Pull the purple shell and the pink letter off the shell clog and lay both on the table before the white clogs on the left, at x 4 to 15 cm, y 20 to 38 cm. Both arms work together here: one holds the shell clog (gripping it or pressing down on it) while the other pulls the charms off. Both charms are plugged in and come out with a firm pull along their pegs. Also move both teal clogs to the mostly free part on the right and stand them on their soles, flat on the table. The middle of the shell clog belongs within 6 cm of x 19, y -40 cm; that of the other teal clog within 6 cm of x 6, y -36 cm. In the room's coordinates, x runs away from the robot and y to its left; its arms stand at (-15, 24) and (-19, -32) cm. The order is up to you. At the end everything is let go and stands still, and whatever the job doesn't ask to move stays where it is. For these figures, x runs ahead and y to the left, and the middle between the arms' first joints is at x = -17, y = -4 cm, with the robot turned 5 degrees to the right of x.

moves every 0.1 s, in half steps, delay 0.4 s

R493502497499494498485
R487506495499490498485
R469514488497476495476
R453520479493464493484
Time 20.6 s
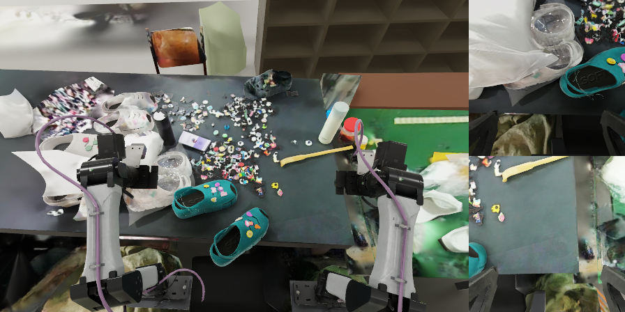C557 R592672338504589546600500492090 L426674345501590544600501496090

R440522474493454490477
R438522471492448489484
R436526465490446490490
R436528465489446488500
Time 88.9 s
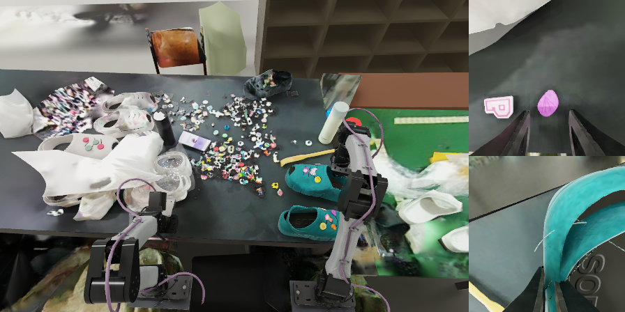C557 R606725372509599489464493407006 L434746331500596528600501494033

R510476525513496494495 L502452482492500499500
R510476525513496494495 L502452489
R510474525513496494495 L501452494
R511474522511496495495 L502458496
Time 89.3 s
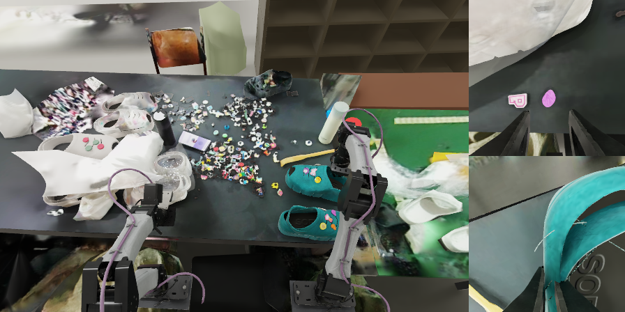C557 R606726372509599489464493407006 L434733334500595532600502495033

R511474522511496495495 L502466496
R511476522511496495495 L502468499
R509476523511496495495 L501466502
R509476523511496495495 L502464503
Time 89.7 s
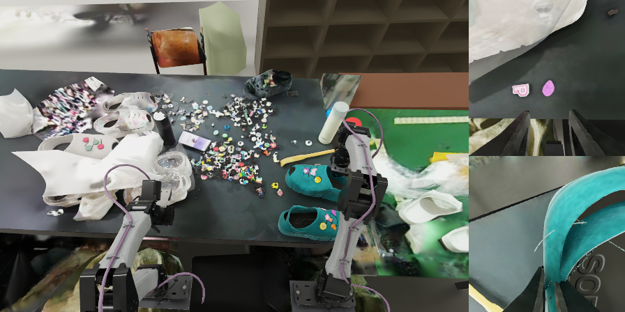C557 R606726372509599489464493407006 L434728332500596529600501494033

R511476522511496495495 L501462504
R511476522511496495495 L501468502
R511476522511496495495 L501474502
R509476523511496495495 L501480502
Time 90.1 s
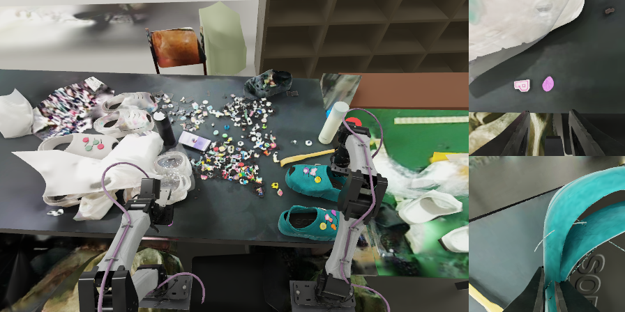C557 R606725372509599489464493407006 L434725332500596527600501494033

R509476523511496495495 L501482504
R509478520511496495495 L502480506
R508482514508496494495 L500480507
R508484514508496494495 L500480507
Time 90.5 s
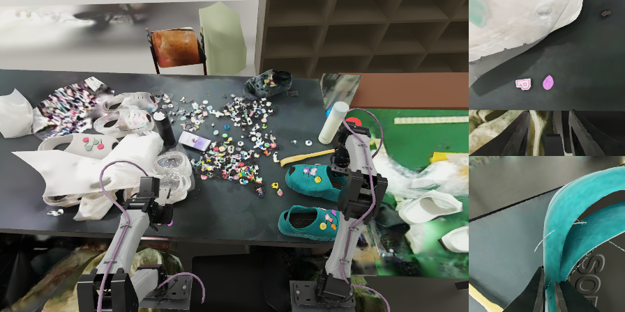C557 R606725372509599489464493407006 L434723331500596527600501494033

R508484514507498495495 L500480507
R508484514507498495495 L500480507
R508484514507498495495 L500480507
R506484513507498495495 L502484506
R508484511507498495495 L501490504
R507486510507498495495
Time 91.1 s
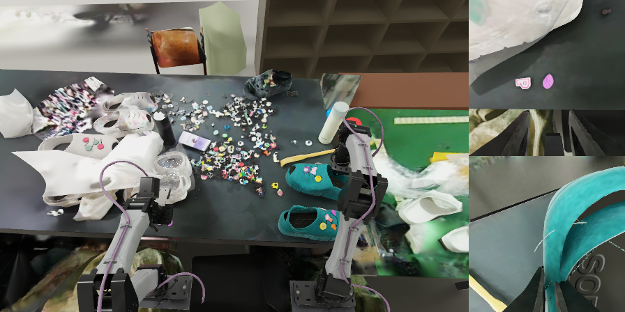C557 R606724373509599491465495407006 L434723331500596527600501494033

R506488508505498497495
R504488509505498497495
R506488508505498497495
R504488509505498497495
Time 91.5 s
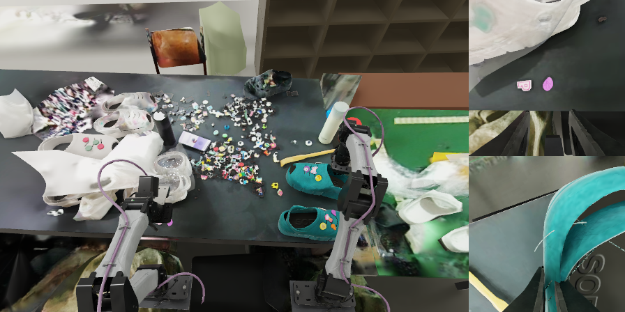C557 R606724374510599492465496407006 L434721332501596529600501495033

R504488509505498497495
R504488509505498497495
R504488509505498497495
R504488509505498497495
R504488509505498497495
R503490508
R501494504
R500496503
R500496503
R500496503
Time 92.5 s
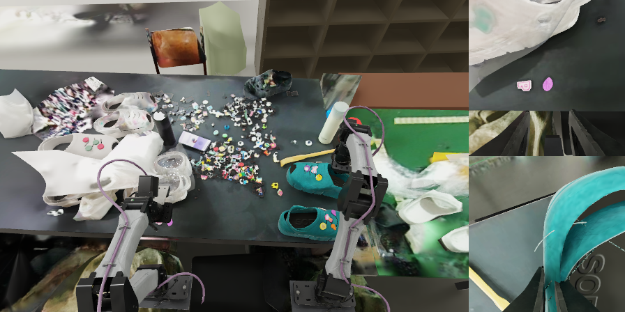C557 R607723374511599493465497406006 L434721332501596529600501495033

R500496503
R500496503
R500496503
R500496503
R500496503
R498496501
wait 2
R500504500
R499510498
R499526498
R498536497
R499526498
R500524503
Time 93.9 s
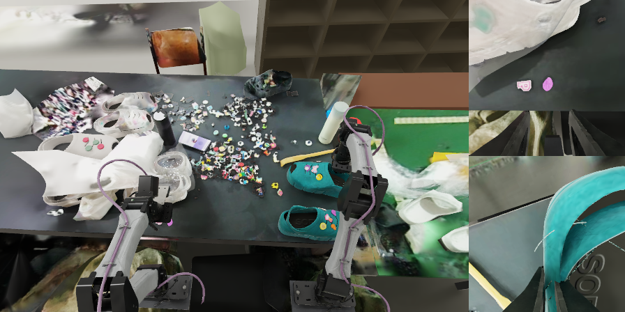C557 R607723375512599494466498406006 L434721332501596529600501495033

R501520504
R500520503
R498518501
R498518501
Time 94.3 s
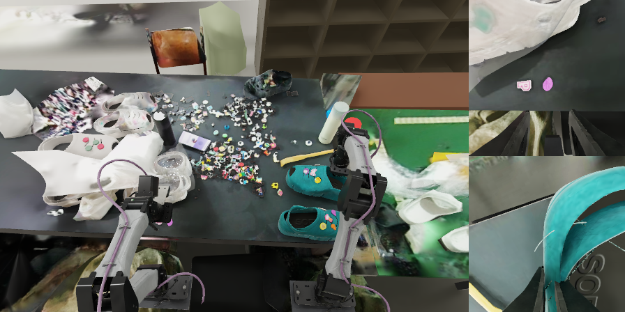C557 R607729374511599492466497406006 L434721332501596529600501495033

R499518498
R499516498
R499516498
R499516498
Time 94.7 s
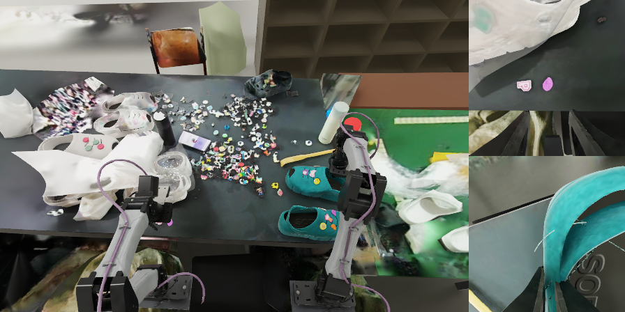C557 R607732375512599494466498406006 L434721332501596529600501495033

R498514497
R497510495
R498508497
R497506495
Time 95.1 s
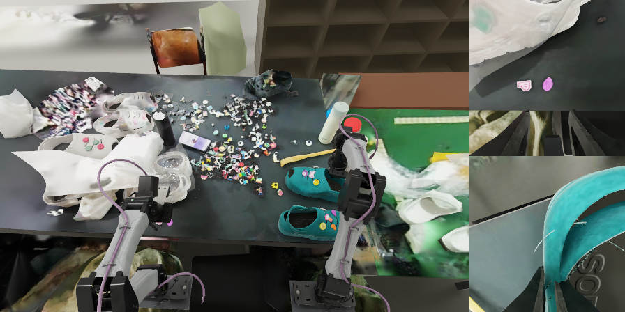C557 R607734375512599494466499406006 L434721332501596529600501495033

R498506494
R498506494
R498506494
R498506494
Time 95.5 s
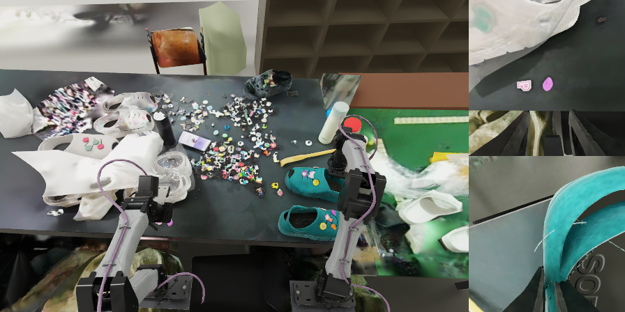C557 R607735375512599495466499406006 L434721332501596529600501495033

R498506494
R498506494
R498506494
R498506494
R498506494
R498504497500500500531
R501498502500500500531
R500488503502500499521
R497478502
R495450503
R491424504
R488398501504500499500
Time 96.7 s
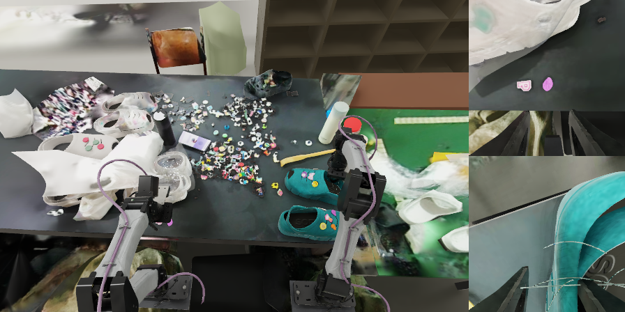C557 R607735375512599495466499406035 L434721332501596529600501495033

R485388493502502499500
R482390478502502499500
R481392469504504499500
R481420445
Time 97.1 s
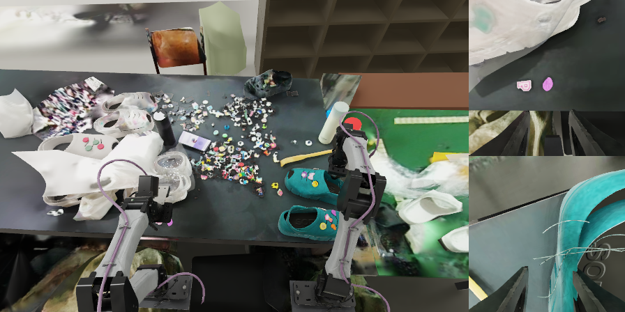C557 R607729377512599497467501406035 L434721332501596529600501495033

R484438440
R487462448
R490476458
R490486465
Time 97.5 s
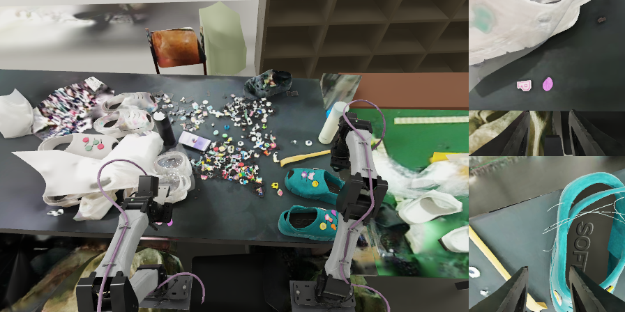C557 R604714377513599501468505405035 L434721332501596529600501495033

R490488468
R491484474
R493482480504504499500
R496484488506504498500
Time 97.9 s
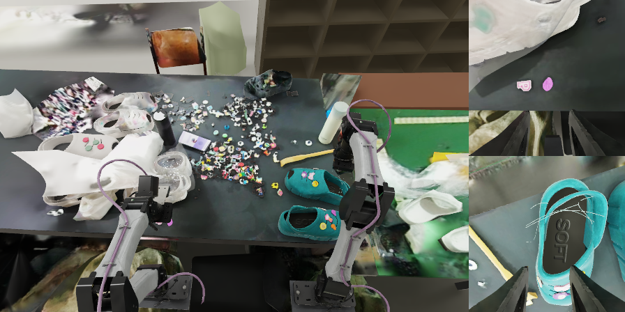C557 R603708369513599500467504406035 L434721332501596529600501495033

R495486489506504498500
R496488488504504499500
R495486486
R497486490504504499500
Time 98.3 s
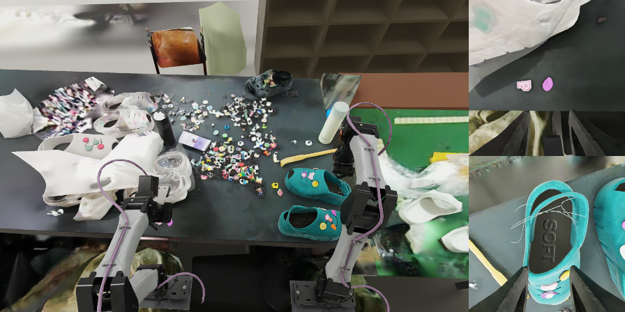C557 R601707365513599498467502406035 L434721332501596529600501495033

R498488494504504499500
R499490498504504499500
R500492500
R500492500
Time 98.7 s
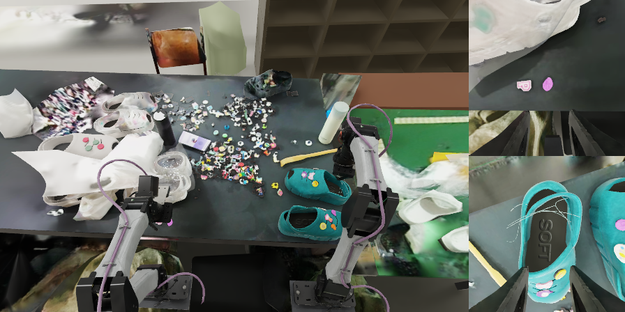C557 R601706363513599498468503405035 L434721332501596529600501495033

R500492500
R500494500
R500494500
R499494498
R499494498
R499494498
R500494500
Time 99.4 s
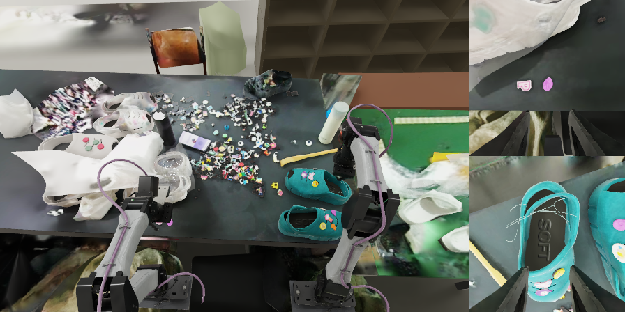C557 R601706362513599499467503406035 L434721332501596529600501495033

R500494500
R500494500
hold
hold
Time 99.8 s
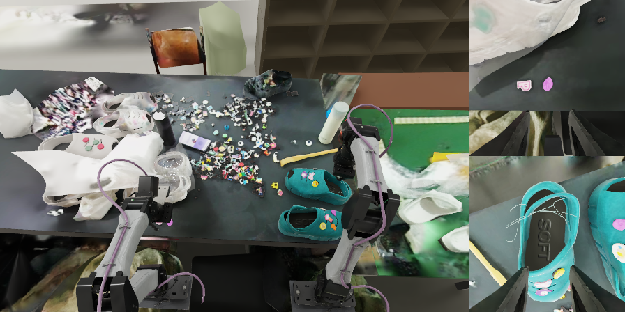C557 R601706362513599499467503406035 L434721332501596529600501495033

hold
hold
hold
hold
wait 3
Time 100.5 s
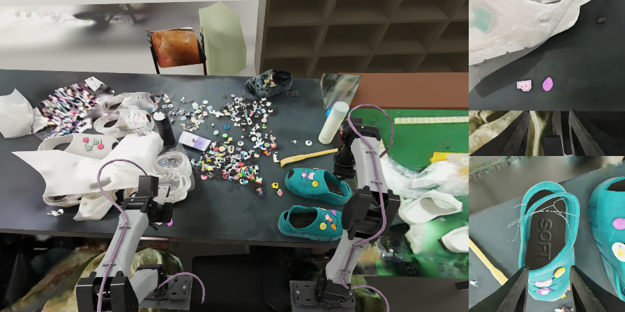C557 R601705362513599500466504406035 L434721332501596529600501495033

hold
hold
hold
hold
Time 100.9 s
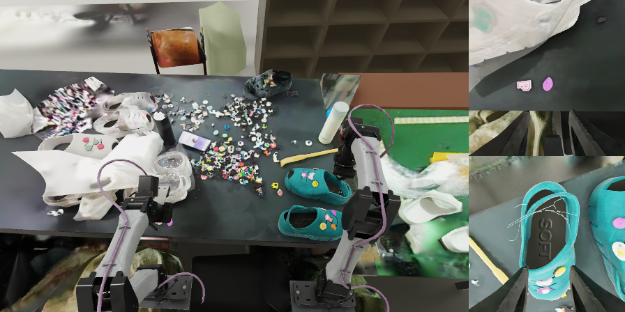C557 R601705362513599500466505406035 L434721332501596529600501495033

hold
hold
hold
hold
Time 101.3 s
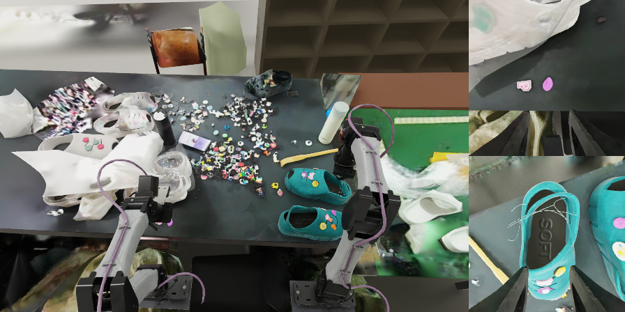C557 R601705362513599500466505406035 L434721332501596529600501495033

hold
hold
hold
hold
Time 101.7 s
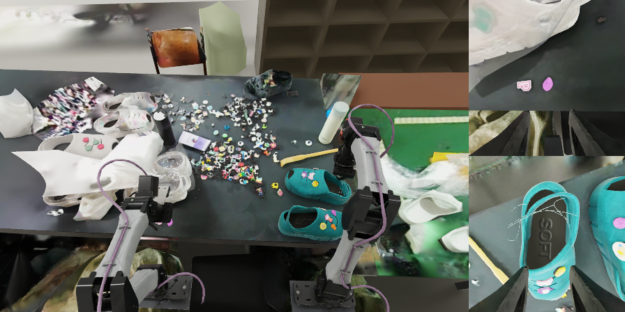C557 R601705362513599500466505406035 L434721332501596529600501495033

done
